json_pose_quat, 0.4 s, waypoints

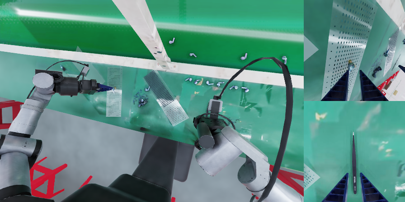R 293 -194 36, 21 1 -98, 6 -100 0, 23. L 328 319 31, 18 -66 -73, 37 -64 67, 22. Camera 365 -74 686, -8 23 -97, 21 -95 -24
{"right": {"position": [0.293, -0.194, 0.036], "rotation": [0.004, -0.994, -0.032, -0.104], "gripper": 0.023}, "left": {"position": [0.328, 0.319, 0.031], "rotation": [0.366, 0.907, 0.209, 0.014], "gripper": 0.022}}

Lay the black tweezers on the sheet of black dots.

{"right": {"position": [0.292, -0.194, 0.014], "rotation": [0.003, -0.994, -0.033, -0.102], "gripper": 0.024}, "left": {"position": [0.324, 0.334, 0.063], "rotation": [0.366, 0.906, 0.210, 0.016], "gripper": 0.021}}
